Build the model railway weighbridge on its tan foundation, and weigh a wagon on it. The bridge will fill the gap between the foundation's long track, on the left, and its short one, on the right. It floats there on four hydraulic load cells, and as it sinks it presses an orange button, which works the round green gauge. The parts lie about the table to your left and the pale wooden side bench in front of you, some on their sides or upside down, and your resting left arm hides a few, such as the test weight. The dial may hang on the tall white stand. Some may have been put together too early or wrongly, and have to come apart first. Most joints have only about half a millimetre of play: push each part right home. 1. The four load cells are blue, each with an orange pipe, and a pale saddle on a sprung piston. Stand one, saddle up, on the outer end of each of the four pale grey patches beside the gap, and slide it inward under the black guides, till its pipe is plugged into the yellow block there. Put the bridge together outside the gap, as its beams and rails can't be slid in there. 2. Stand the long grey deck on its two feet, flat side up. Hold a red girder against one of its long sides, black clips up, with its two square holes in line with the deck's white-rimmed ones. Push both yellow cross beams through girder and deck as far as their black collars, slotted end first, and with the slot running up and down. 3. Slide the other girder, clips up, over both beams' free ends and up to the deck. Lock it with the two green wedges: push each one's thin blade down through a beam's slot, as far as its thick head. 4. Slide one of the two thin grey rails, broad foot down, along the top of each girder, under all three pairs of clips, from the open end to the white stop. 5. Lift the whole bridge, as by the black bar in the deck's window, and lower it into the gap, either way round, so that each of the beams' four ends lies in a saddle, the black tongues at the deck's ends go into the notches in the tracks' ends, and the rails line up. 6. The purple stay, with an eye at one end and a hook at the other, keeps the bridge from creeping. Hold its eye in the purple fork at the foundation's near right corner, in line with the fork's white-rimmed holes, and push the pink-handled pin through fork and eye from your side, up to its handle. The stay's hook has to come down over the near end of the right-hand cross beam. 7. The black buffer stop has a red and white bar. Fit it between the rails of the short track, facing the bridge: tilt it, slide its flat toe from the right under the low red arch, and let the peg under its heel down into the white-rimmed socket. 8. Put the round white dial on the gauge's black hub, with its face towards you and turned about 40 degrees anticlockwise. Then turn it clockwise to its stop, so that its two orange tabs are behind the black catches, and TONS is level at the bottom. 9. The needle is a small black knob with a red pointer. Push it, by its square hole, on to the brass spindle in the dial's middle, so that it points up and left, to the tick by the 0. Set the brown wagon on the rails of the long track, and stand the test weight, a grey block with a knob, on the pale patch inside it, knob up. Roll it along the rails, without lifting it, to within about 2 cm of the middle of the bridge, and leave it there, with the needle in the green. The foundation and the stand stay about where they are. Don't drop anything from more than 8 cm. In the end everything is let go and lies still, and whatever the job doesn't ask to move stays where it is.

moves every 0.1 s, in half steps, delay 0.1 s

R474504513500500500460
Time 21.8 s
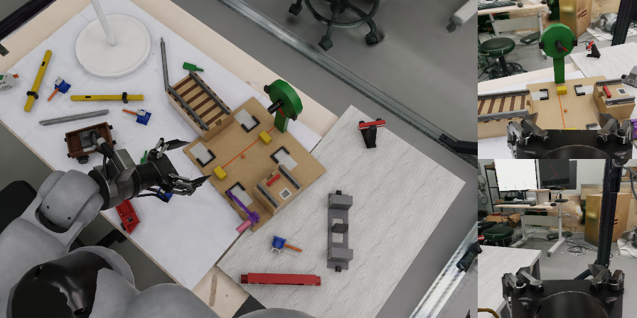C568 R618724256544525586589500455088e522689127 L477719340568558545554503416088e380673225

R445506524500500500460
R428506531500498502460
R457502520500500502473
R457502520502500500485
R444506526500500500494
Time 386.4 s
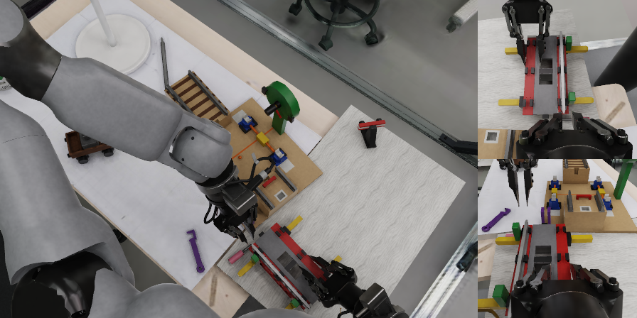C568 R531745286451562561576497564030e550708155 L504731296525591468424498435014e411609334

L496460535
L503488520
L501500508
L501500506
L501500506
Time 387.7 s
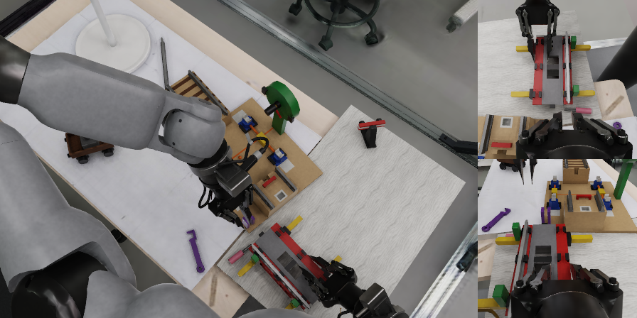C568 R531745286451562561576497564030e550708155 L503724302527591470426499433014e402608328

L523492563503470491500e479496485
L524486583502462489500e474498480
L524482607502454487500e470500477
L520478628502446486500e465504473
L511476648503438483500e463508472
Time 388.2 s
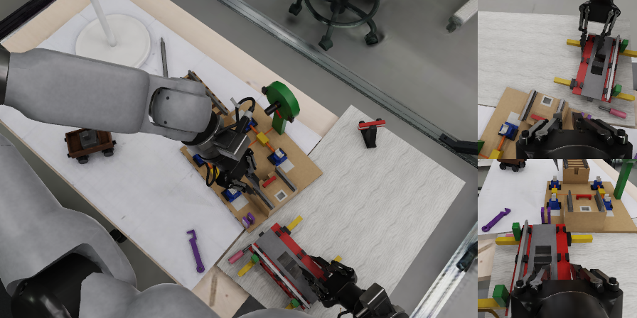C568 R531745286451562561576497564030e550708155 L509721323544588482452506412014e396608324

L499474662503432483500e460514470
L481474672503428481500e462520470
L463476679501426482500e463526472
L443482676497424482500e465534475
L424490671497424484500e470538477
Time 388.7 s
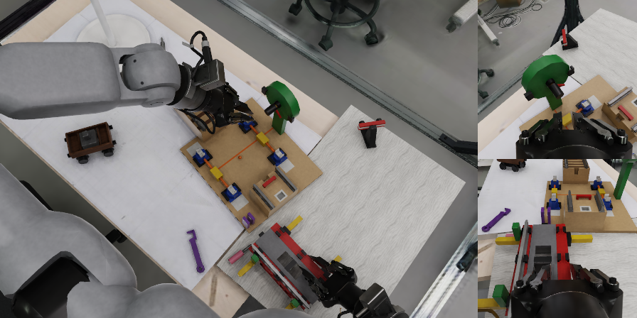C568 R531745286451562561576497564030e550708155 L504714367558580518517510402014e387613317

L409504657493424485500e475542482
L400520639490424488500e482548489
L392536616484428491500e487550494
L396546591481434493500e494548501
L403554571479438495500e501546508
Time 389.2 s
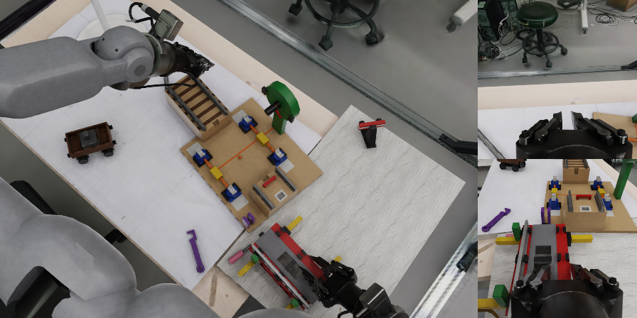C568 R531745286451562561576497564030e550708155 L478720402543578546576496435014e382625314

L415562549477442498500e508544513
L424564529476448502500e513540518
L437562513474454502500e518534521
L450556502474460504500e522526525
L459546495475466506500e527518528
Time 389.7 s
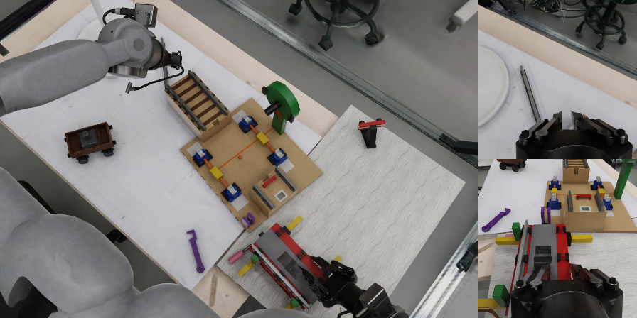C568 R531745286451562561576497564030e550708155 L457736410519588543598488482014e385635318

L470534491475472508500e527512528
L474524490479476508500e527508526
L482516489481480507500e524502522
L482510489483482507500e522500521
L488502492487486506500e519498517
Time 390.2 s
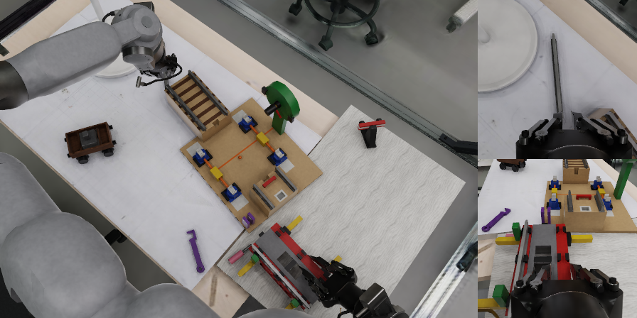C568 R531745286451562561576497564030e550708155 L449745405504597525600494507014e391638324

L489500494489490506500e515496514
L493498495492494503500e512496510
L496498499e505496505
Le502498502
hold
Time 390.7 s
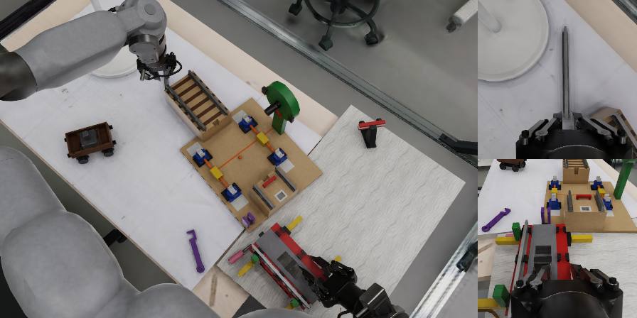C568 R531745286451562561576497564030e550708155 L447745404499598519599498514014e394637327

hold
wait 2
L500516502
L503528506
L499532504
L499526504
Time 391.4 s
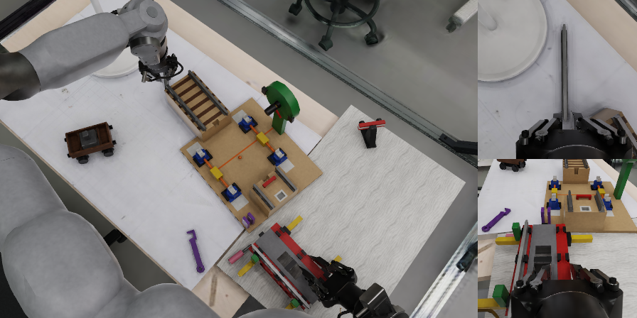C568 R531745286451562561576497564030e550708155 L447748404500598519599498514014e395638327

L496514503
L496512503
L498514502
L498516500
L498514500
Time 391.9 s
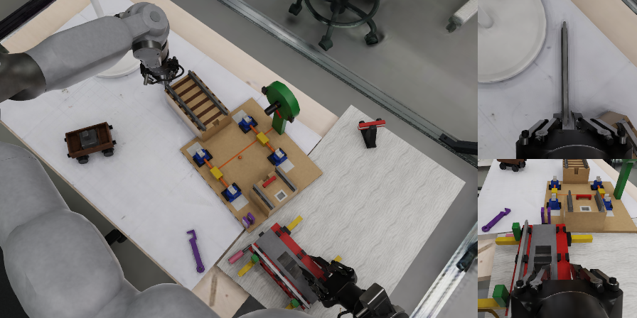C568 R531745286451562561576497564030e550708155 L447752405500598519599498514014e397639329

L496514503
L498514502
L498510500
L498504500
hold
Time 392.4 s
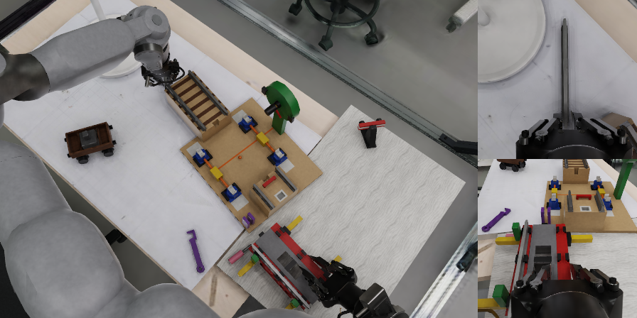C568 R531745286451562561576497564030e550708155 L447754405499598519599498514014e398640329

L498502500500502502486
L498502500498502502486
L500502498498500500494
hold
hold
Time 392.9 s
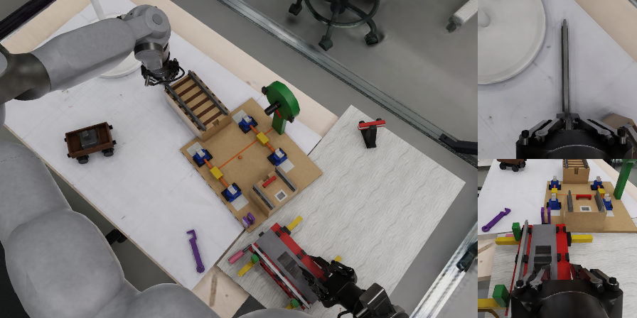C568 R531745286451562561576497564030e550708155 L447754406499598518599498514005e398640329

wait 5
L500482500
L500462500
L503446506
L508440509
L507462507
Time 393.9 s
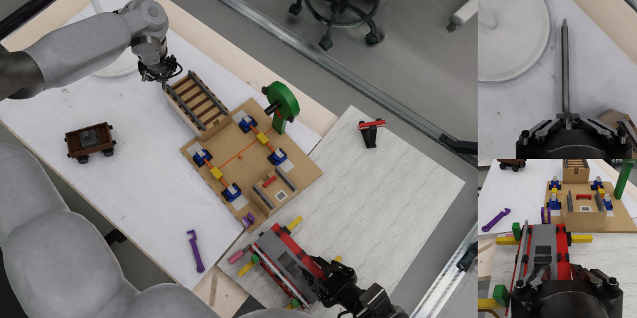C568 R531745286451562561576497564030e550708155 L446748404498599517599499514005e396639328

L507482507
L505492505
L503494506
L503494506
L503494506
L501496504
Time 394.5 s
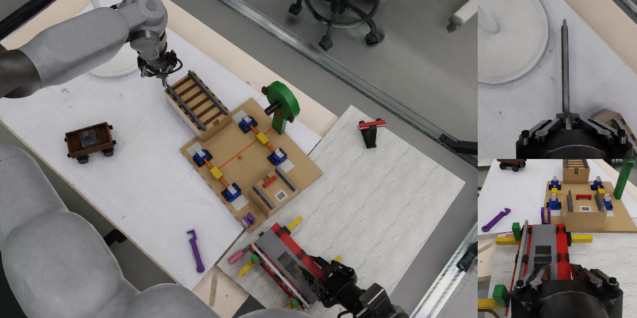C568 R531745286451562561576497564030e550708155 L447745405499598518599499514005e395638328

hold
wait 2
L498500498502502500496e493498495
L491498495507502495496e479496483
L484496491512504490496e459490464
L474486488516508489496e445480451
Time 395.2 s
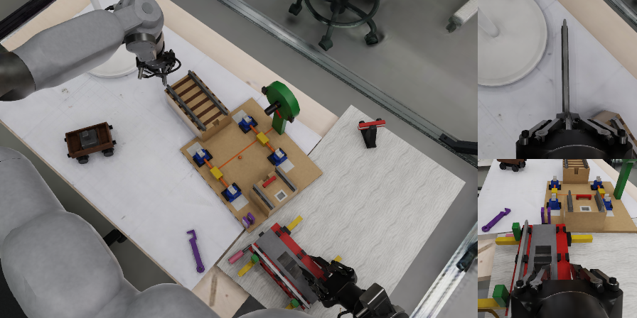C568 R531745286451562561576497564030e550708155 L446744405502598522599495513005e392636324

L477468484522512488496e439464437
L484444480528518487496e437444428
L497422472533528488496e442424421
L518404460533538492496e459404424
L545396444530548497496e476390431
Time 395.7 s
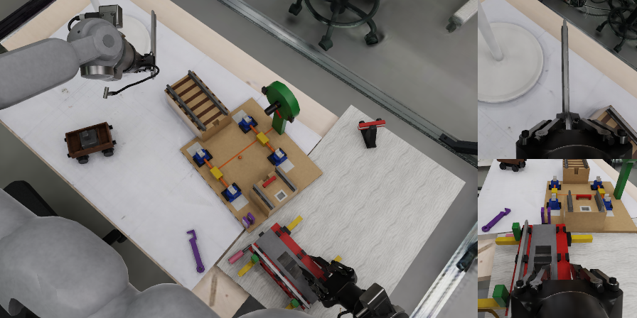C568 R531745286451562561576497564030e550708155 L443729403519588544598483492006e378623308

L570400423526554500496e496386440
L585414404521558503496e512386451
L592438387513558506496e526394463
L584460388507552507496e532412476
L566478401501542506496e530434485
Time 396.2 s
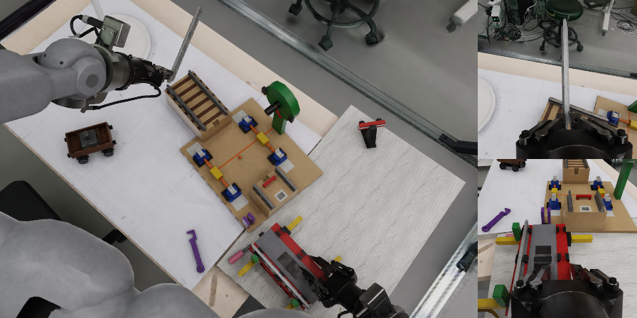C568 R531745286451562561576497564030e550708155 L462706383541578546582490444006e378597295

L540490436501524504496e521460492
L516498473500510502496e510484498
L504502489
hold
hold
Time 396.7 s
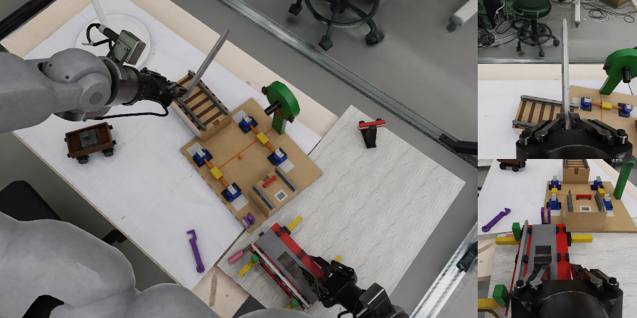C568 R531745286451562561576497564030e550708155 L469704373546579540573492432006e383588293

hold
L501494504504504501496e506492499
L501476516513514506496e520470499
L507456527523528514496e542442499
L519444527528544524496e567420503
L542446509529562529496e595408510
L565466479524580536496e623406522
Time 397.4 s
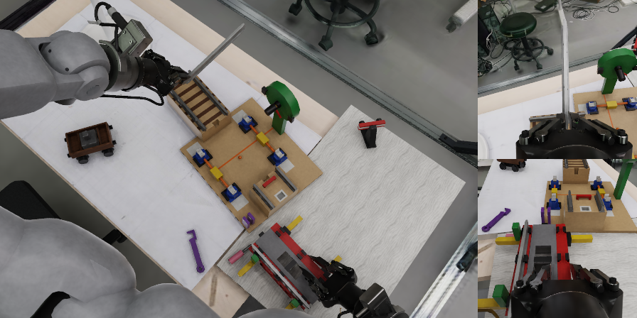C568 R531745286451562561576497564030e550708155 L473694377548578541551513415006e394576293

L579500438514594544496e647416532
L577536402502602550496e663434541
L560564376493602552496e668456546
L534576364484596549496e660480544
L507572373479584544496e641498539
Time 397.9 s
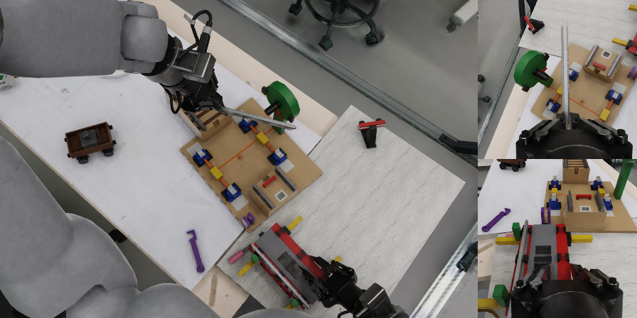C568 R531745286451562561576497564030e550708155 L492700354534594505459520411006e430559301

L491556402482564536496e609508530
L492534442490538522496e566508519
L498514478495514509496e526504508
L501504496
hold
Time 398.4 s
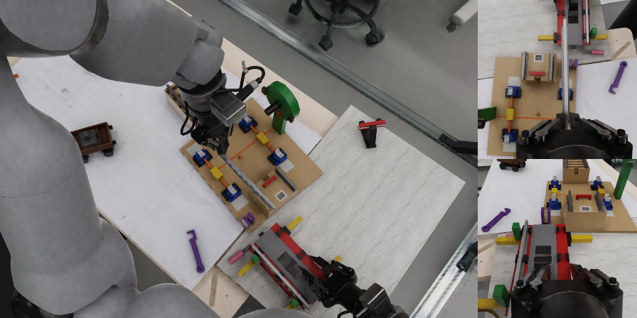C568 R531745286451562561576497564030e550708155 L491710336510598486425498434005e450559307

hold
hold
L502516502e504510513
L507562503e525534549
L510612498e542566582
L504638485e547590597
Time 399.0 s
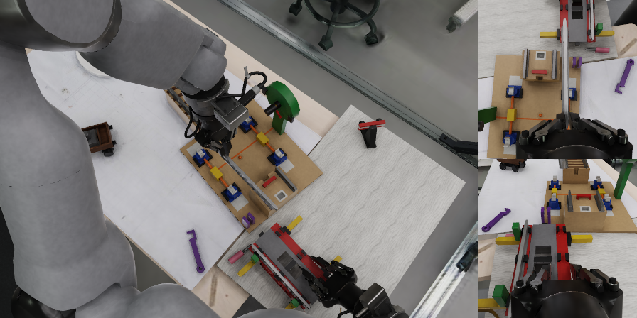C568 R531745286451562561576497564030e550708155 L493718337511598487425499434005e453563312

L500632478e541592586
L496590478e526566556
L498538488e510530523
L500508498
hold
